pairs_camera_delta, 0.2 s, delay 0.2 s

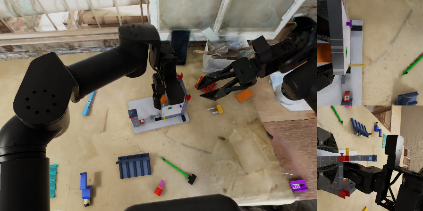R 145 -46 597, -85 38 36, -24 -89 39, 24. L 31 5 707, 5 60 80, -97 22 -10, 38. Camera 718, 0 -40 -91

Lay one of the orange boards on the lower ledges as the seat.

R: position x=+0 y=+0 z=+0 rotation rx=+0.0 ry=-0.1 rz=+0.0 grip=+1 | L: position x=+0 y=+0 z=+2 rotation rx=+0.0 ry=+0.0 rz=-0.1 grip=-15
